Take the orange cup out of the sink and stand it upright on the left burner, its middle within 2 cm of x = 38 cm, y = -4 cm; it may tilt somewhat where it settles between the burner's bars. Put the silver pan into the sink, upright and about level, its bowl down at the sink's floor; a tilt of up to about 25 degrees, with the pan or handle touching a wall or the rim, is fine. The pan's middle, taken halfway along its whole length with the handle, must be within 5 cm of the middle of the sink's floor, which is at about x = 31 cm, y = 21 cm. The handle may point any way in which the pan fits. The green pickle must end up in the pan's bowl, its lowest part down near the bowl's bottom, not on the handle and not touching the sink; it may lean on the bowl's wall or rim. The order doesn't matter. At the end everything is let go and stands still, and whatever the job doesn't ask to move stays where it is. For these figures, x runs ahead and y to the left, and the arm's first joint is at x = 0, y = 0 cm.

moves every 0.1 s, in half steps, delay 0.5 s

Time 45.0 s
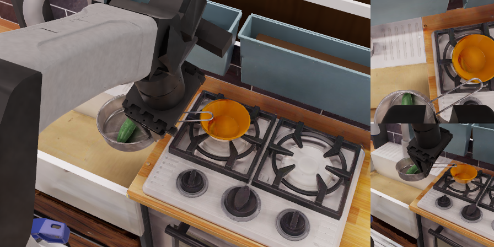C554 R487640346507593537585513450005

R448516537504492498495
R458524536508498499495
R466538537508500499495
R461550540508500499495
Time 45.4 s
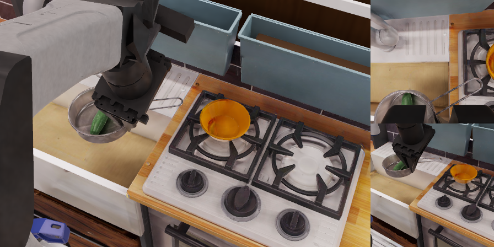C554 R477641350504592539590514458005

R461572530
R467580523506502499495
R478580522508506499495
R481576526510508499495
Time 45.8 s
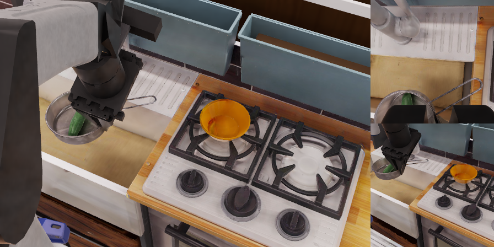C554 R468646355501592538593513465005

R483568530512508499495
R485552527512506499495
R487544523510506499495
R488538517508504499495
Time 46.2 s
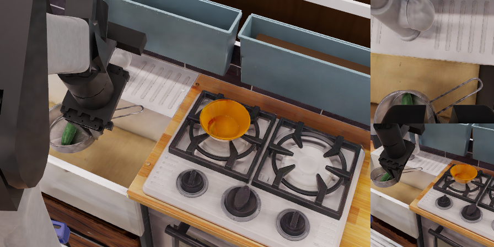C554 R462660357500593536594512468005

R488536515508504501495
R491524511506506501495
R493518511506506501495
R493514511506506501495
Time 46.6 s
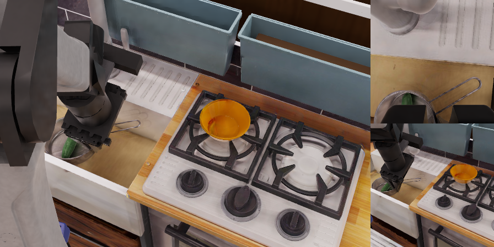C554 R460670359501593538594513467005

R493516509506504499495
R493518505504504498495
R494518503
R494520503
